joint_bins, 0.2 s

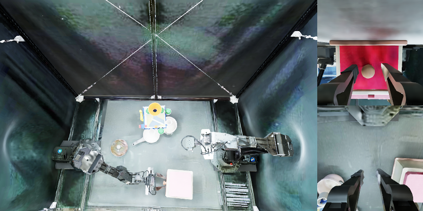R joints -5 -32 28 0 93 -4, 12 -279 234, 1 0 -100, -100 0 -1, 21. L joints -25 30 29 -31 -43 17, -164 -59 53, -7 -94 -32, 100 -7 0, 40. Camera -188 -37 1241, 41 1 -91, 1 -100 -1

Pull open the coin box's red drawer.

128 127 128 128 128 128 94 128 128 128 128 128 128 51
